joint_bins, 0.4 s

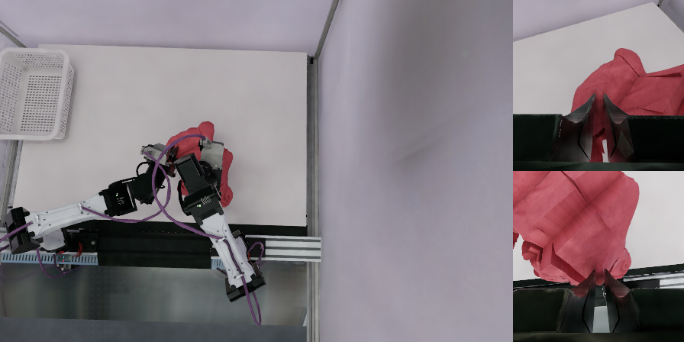R joints 28 67 83 -79 16 32, 205 -231 251, 50 -3 -86, -12 -99 -4, 9. L joints -67 102 82 2 -47 -11, 305 -109 247, 92 -32 -22, -34 -94 -4, 9. Camera 51 -374 1255, 18 1 -98, 3 -100 0

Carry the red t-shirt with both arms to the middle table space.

166 153 144 130 139 151 0 138 94 95 120 125 121 0
